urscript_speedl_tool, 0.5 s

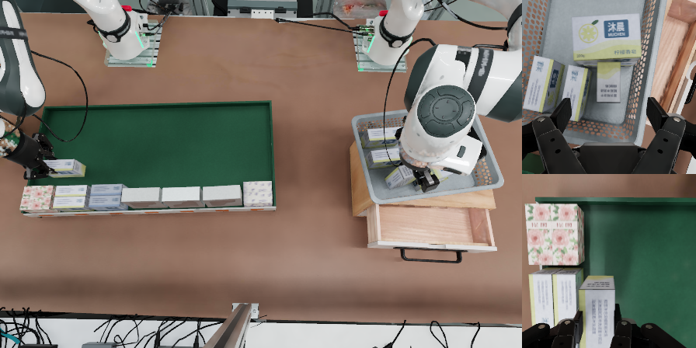R -623 869 315, 0 100 1, -3 -1 100, 33. L 363 707 256, 33 94 11, 30 0 -95, 84. Camera 1071, 0 95 32, 100 0 0

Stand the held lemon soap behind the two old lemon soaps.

speedl(in_tool([-0.001, 0.000, 0.000, 0.00, 0.00, 0.00]), a=5) # right
rq_move(254) # right
speedl(in_tool([0.000, 0.000, -0.001, 0.00, 0.00, 0.00]), a=5) # left
rq_move(14) # left
